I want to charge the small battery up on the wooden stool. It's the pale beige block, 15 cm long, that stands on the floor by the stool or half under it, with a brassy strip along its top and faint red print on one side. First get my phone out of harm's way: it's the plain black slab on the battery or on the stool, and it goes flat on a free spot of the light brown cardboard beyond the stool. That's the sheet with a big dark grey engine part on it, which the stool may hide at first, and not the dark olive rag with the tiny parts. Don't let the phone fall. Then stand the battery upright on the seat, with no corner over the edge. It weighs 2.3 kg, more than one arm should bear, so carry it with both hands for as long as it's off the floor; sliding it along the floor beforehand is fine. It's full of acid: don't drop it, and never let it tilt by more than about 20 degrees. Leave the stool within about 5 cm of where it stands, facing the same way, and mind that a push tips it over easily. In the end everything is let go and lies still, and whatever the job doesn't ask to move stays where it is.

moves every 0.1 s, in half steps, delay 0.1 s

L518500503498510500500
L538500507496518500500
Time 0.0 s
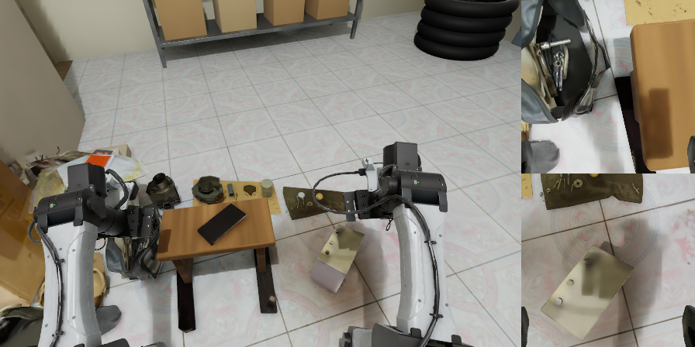C545 R560642356500588548600497504098 L413644348498589545600500505098

L561500511496530502500
L575494516496538502500
L581490517498544502500
L583486519500546502500
L585488517500546502500
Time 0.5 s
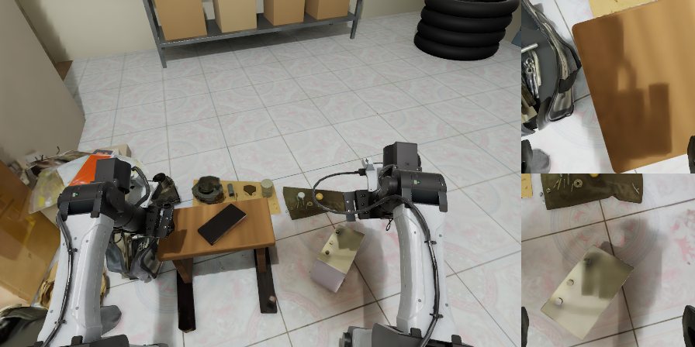C545 R560642356500588548600497504098 L427646350507592538598500481098

L589486517500548502500
L591488518500548500500
L593490518500548498500
L565488512500534498500
L563488509502534498500
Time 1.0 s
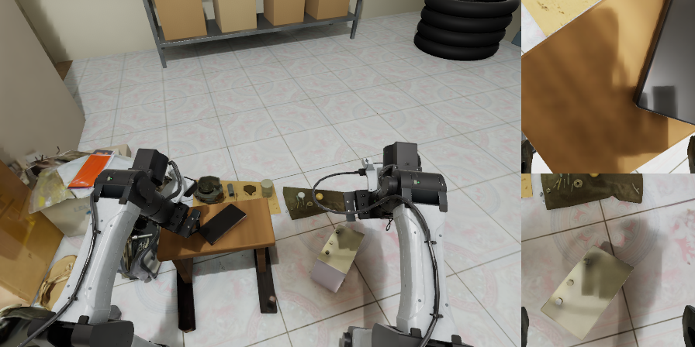C545 R560642356500588548600497504098 L443647353515594531590500456098

L563486509502534498500
L560488507502532496500
L554492507502530496500
L548492506502528496500
L546490504504526496500
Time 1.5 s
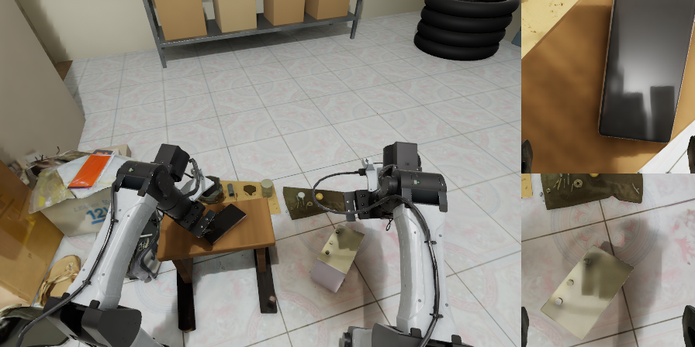C545 R560642356500588548600497504098 L452648354520594526580500440098

L540492503502522496500
L532494503504518496500
L526498504504514496500
L522502504504512496500
L522508506502510494500
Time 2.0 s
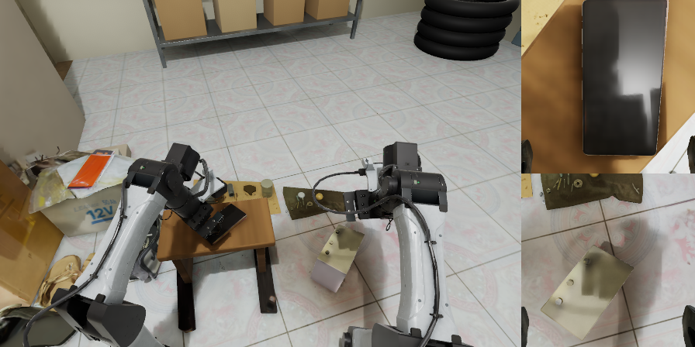C545 R560642356500588548600497504098 L457649355522594525574500433098

L520514502500510496500
L518510500500508496500
L516504497500508496500
L514498499502506496500
L514498499502506494500
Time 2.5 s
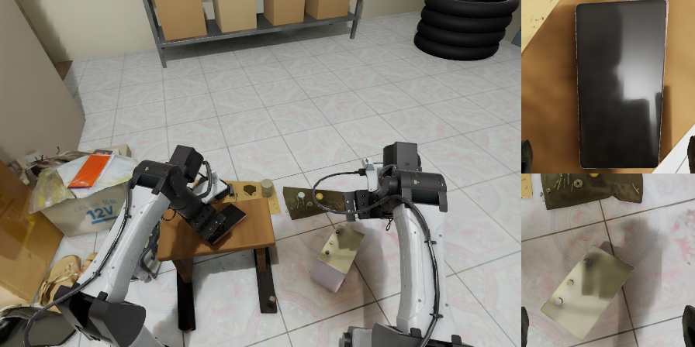C545 R560642356500588548600497504098 L458651355522595524573500432098

L514496499502506494500
L512496499502506496500
L510494497502506496500
L508494499
L504496498
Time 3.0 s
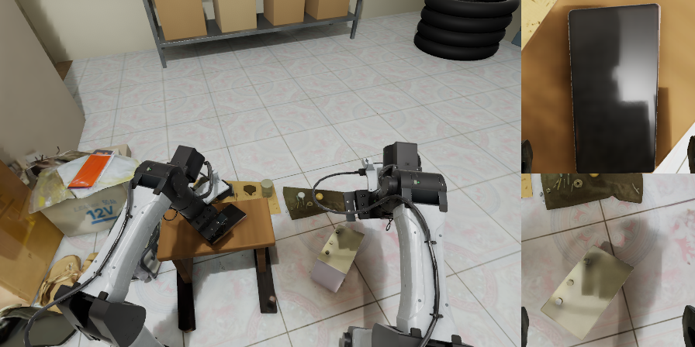C545 R560642356500588548600497504098 L460651355524594524572499430098

L502496498
hold
hold
hold
hold
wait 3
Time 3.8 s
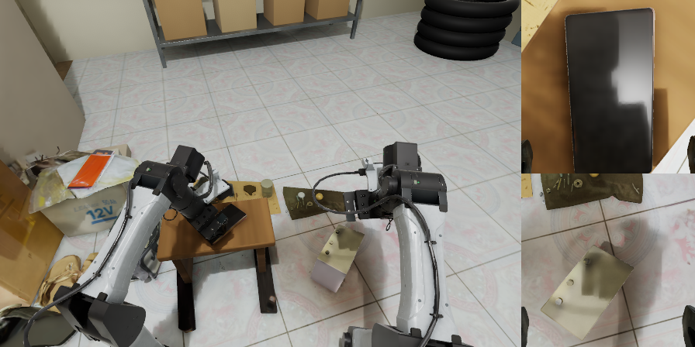C545 R560642356500588548600497504098 L460651355525594524571499429098

hold
hold
L504516500500498500490
L506530501500496500490
L506536499498494500495
L504530498498492502500
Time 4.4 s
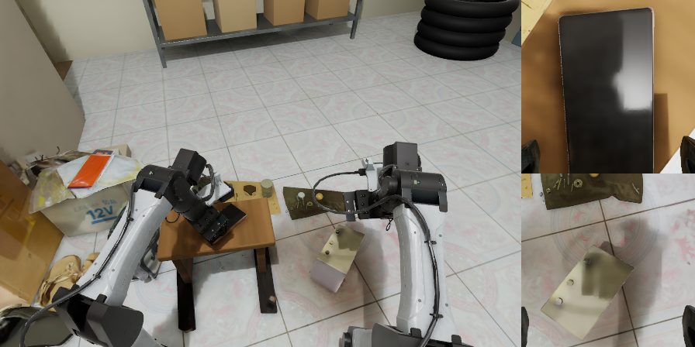C545 R560642356500588548600497504098 L461654355525594525570500429089

L502522500498492502500
L500518502500494502500
L496518504500494502500
L496518504500494502500
L496516506500494502500
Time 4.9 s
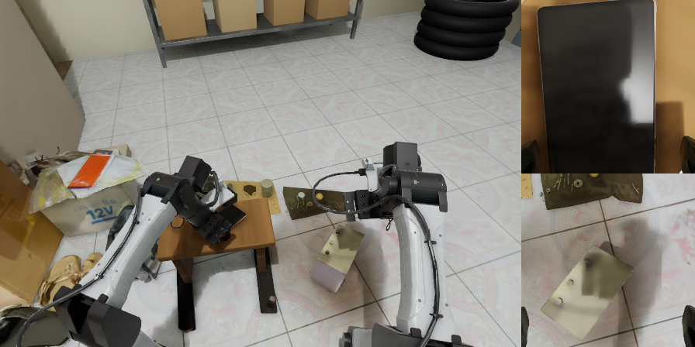C545 R560642356500588548600497504098 L463659355526594524571499429089

L496514506500494502500
L496510504502494502500
L494504501502494502500
L494500501500494502500
L494498503500494502500
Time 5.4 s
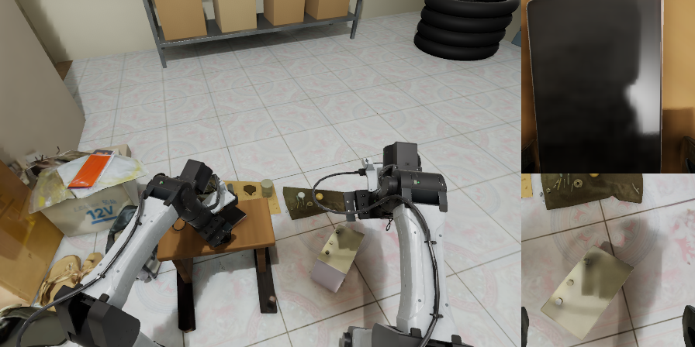C545 R560642356500588548600497504098 L463661355526594524571499429089

L494500503500494502500
L494500503500494502500
L494500503
L494500503
L496500504
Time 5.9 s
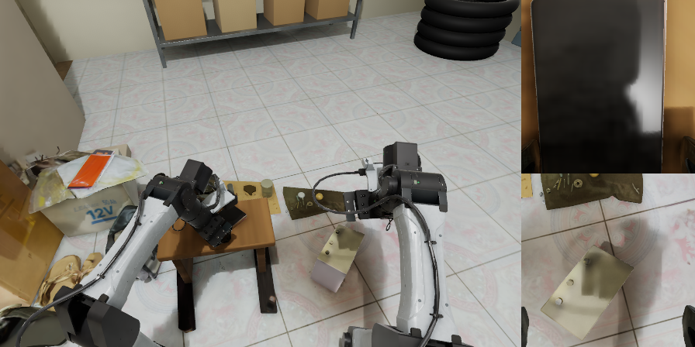C545 R560642356500588548600497504098 L463661355525594524572499430089

L498500504
L498498502
hold
hold
L500498502500500500494
L500498502500500500494
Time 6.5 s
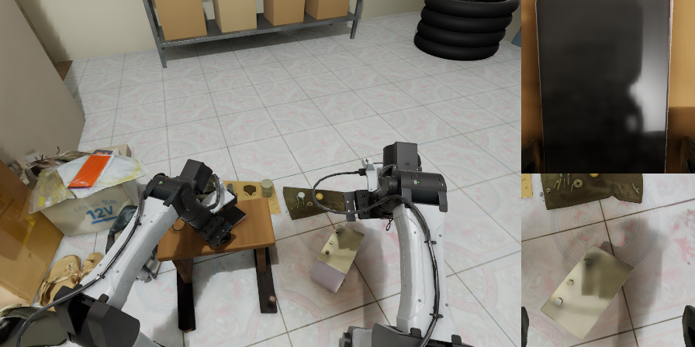C545 R560642356500588548600497504098 L462661355524594525572499431087

L500498502500500500489
L500498502500500500489
L500500502500500500489
L502500500500500500489
L502502500500500500489
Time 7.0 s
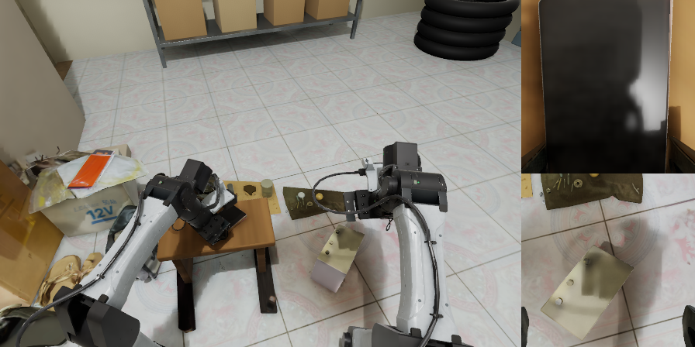C545 R560642356500588548600497504098 L462661355524594525572500431069

L502502500500500500489
L502502500500500500494
L500502500500500500494
L502476504500502500494
L501452506502502500504
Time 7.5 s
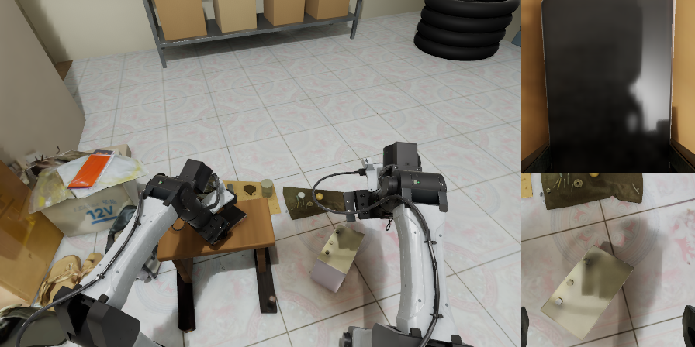C545 R560642356500588548600497504098 L462660355524594524573500431066

L505438537512506499500
L509438563524512498500
L508452567524516500500
L504470575524518502500
L501478584526520502500
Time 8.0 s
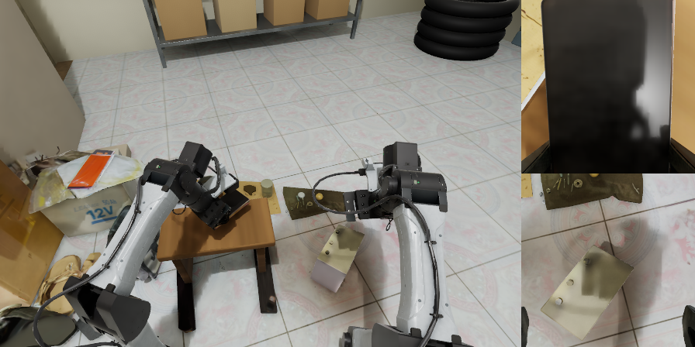C545 R560642356500588548600497504098 L464651363526592530570504428066

L502480593530522503500
L502486593530524505500
L502490593528524504500
L502492593526526506500
L503492564518520503500
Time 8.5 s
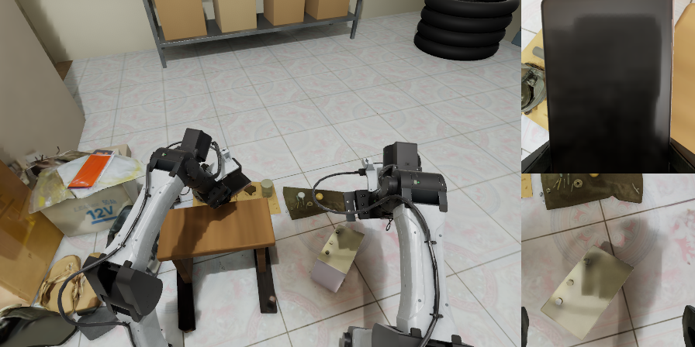C545 R560642356500588548600497504098 L464650383527586543561519423066

L505500563516522503500
L508506569516524501500
L509512583516526499500
L507512559510520499500
L512524551508522499500
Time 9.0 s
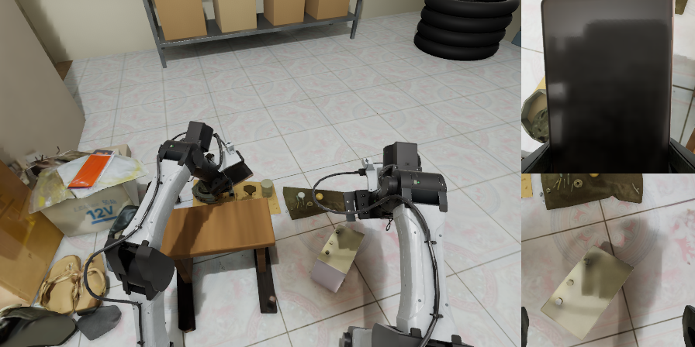C545 R560642356500588548600497504098 L464655397528585544552525418066

L516528551508526499500
L519538562506530497500
L512532545504524496500
L513544533502522498500
L516544529502524498500
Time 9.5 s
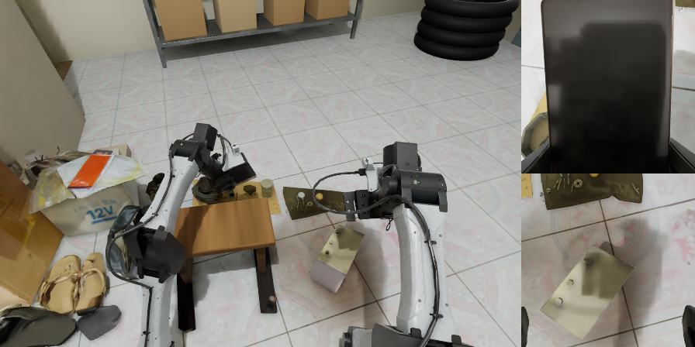C545 R560642356500588548600497504098 L466664405531586541543525413066

L521558534500528498500
L516550527500522498500
L512556521500522498500
L512552519502522500500
L513572517498524502500
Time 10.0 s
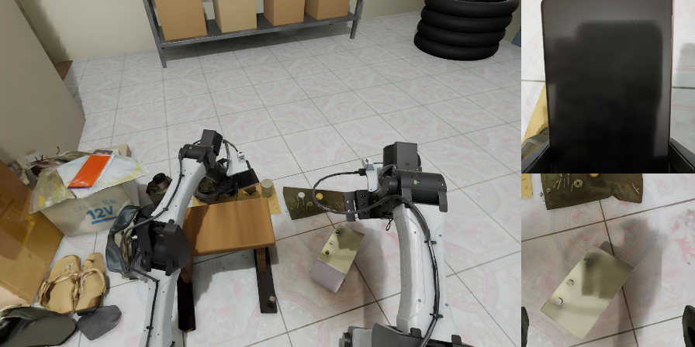C545 R560642356500588548600497504098 L468675410534587537533526409066

L509570511496520502500
L507580507496520502500
L508578503498520504500
L508586501496520506500
L506568497496518504500
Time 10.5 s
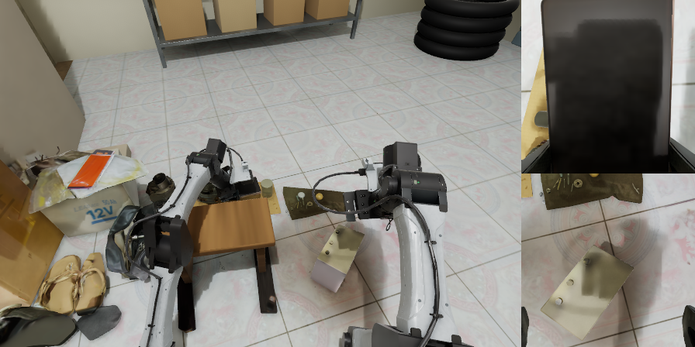C545 R560642356500588548600497504098 L469688413533588533523526406066

L506570497496516504500
L506564497498514504500
L506562499498514504500
L504560494496512504500
L502554496498510504500
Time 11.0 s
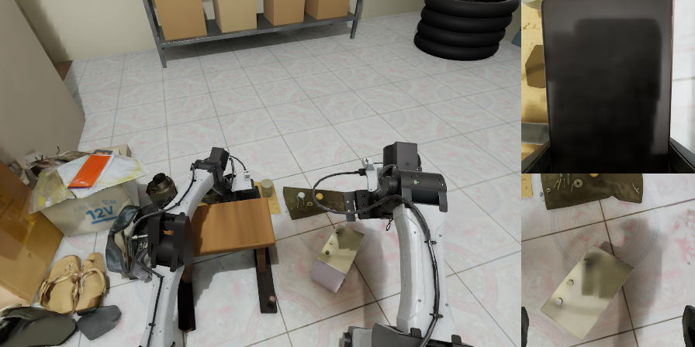C545 R560642356500588548600497504098 L469699413533590529517525405066

L502546498498508502500
L504538498498508502500
L504536498498506502500
L504536500498506500500
L506536501498506500500
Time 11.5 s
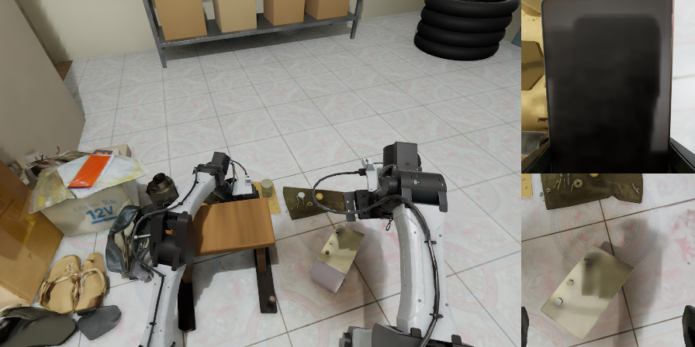C545 R560642356500588548600497504098 L469704414532591528515525404066

L506536499498506500500
L506530497498506500500
L504524494
L504520494
L504518494
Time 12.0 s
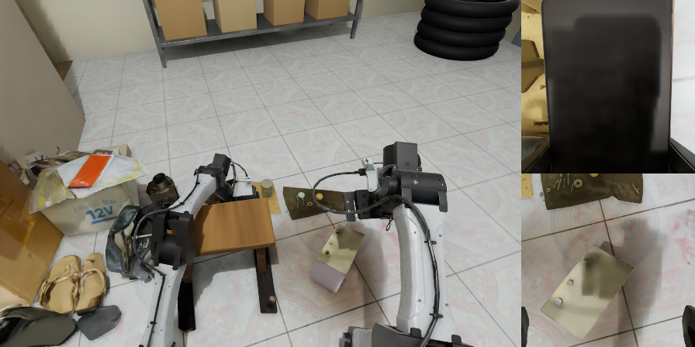C545 R560642356500588548600497504098 L469707414532591528514525404066

L504518494
L504518494
L504516494
L504510496
L506504499
L506500499
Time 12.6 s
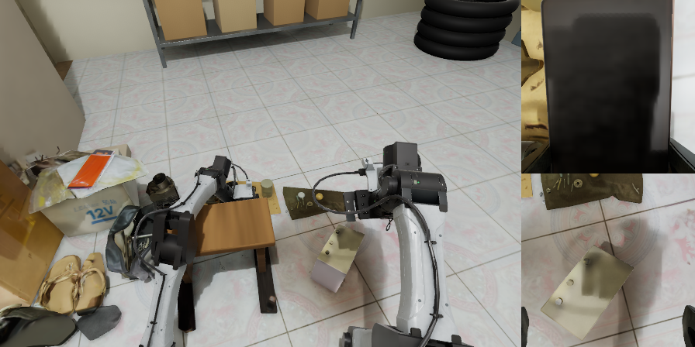C545 R560642356500588548600497504098 L469709414531591527512524404066

L506498499
L506498499
L504498498
L504498498
hold
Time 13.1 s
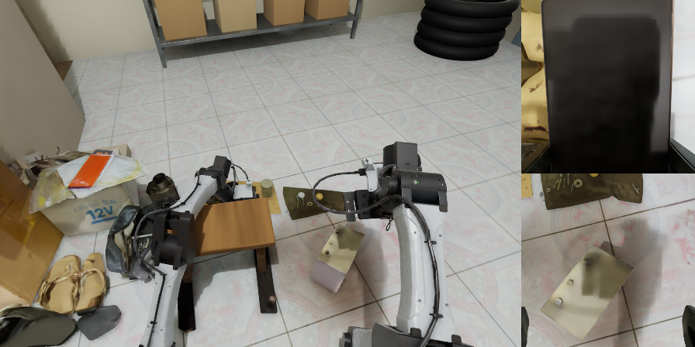C545 R560642356500588548600497504098 L469709414532591527512524404066

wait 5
L501506506
L501512510
L503516512
L503512512
L503504514
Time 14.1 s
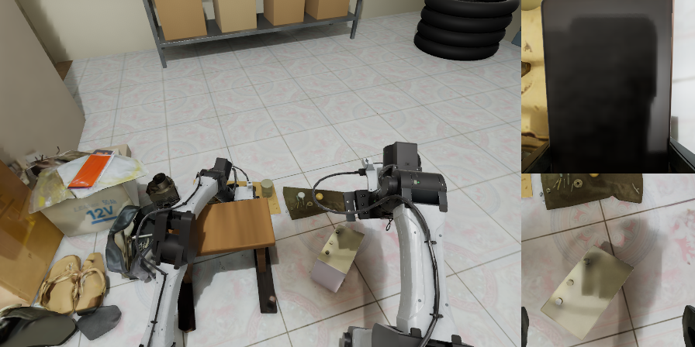C545 R560642356500588548600497504098 L469713413532591525512522403066

L503498516508500499500
L503500514508500499500
L499506506
L498504498
hold
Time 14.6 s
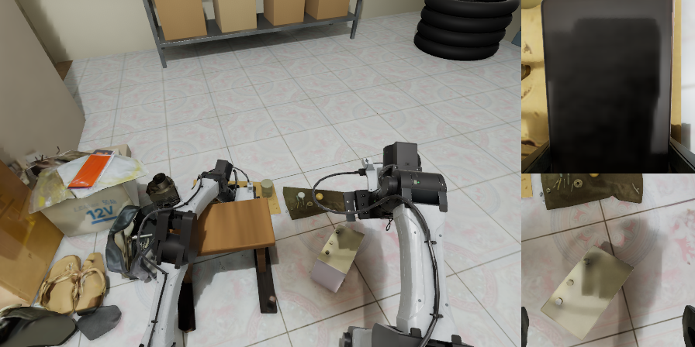C545 R560642356500588548600497504098 L470714415533591527512524404066

hold
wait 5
L500498502500500500533
L500498502500500500533
L498498502500500502518
L498498502
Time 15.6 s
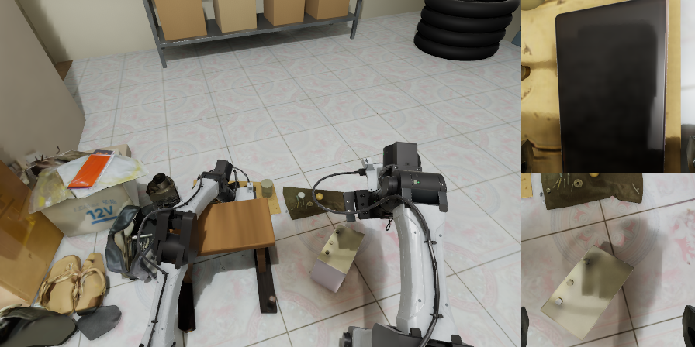C545 R560642356500588548600497504098 L470714415533590527512524404097

hold
L498498502
L498488500
L496480500
L496472502
L496468502
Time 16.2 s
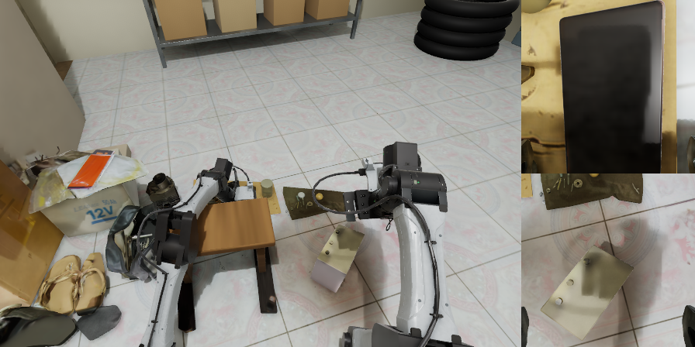C545 R560642356500588548600497504098 L470712415533591526512524404097

L494466499
L494462499
R500500498500498500500 L492448499
R502502498500496500500 L492434499506498501500
R507504491500482498500 L494426499508498499500
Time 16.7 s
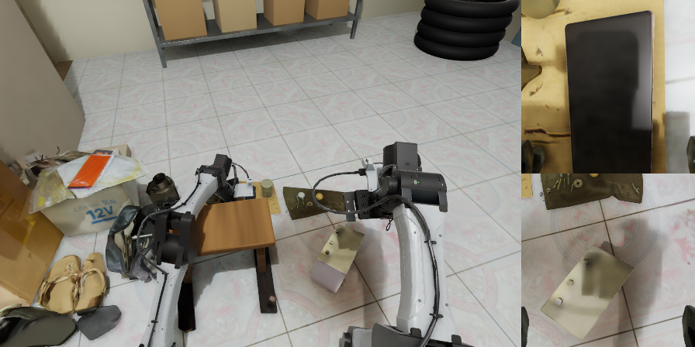C545 R560642356500588548600497504098 L470707413532591524511522403097

R511508483502470496500 L496418498512496497500
R512510477502462496500 L515402513523494492500
R506508476504458496500 L534392525529492486500
R500502478506460497500 L544406526525490484500
R496502480506464497500 L552422522521490484500
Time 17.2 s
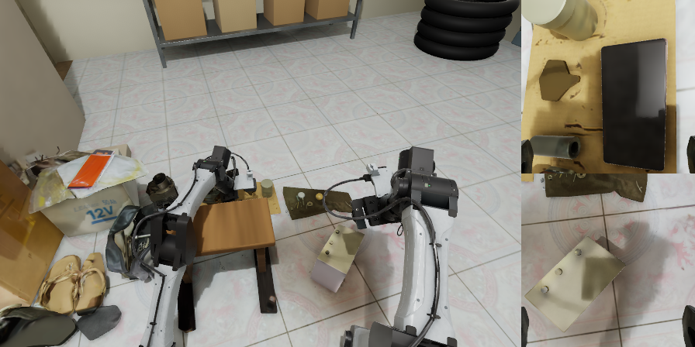C545 R564644353495588548598494520098 L474694417536586535513533406097

R493502483506468499500 L556426527522490480500
R493502483504472498500 L559412535526488476500
R491500487504480500500 L540424523520490482500
R493500487504482500500 L545418518518490479500
R495502488504484500500 L551412516520492478500
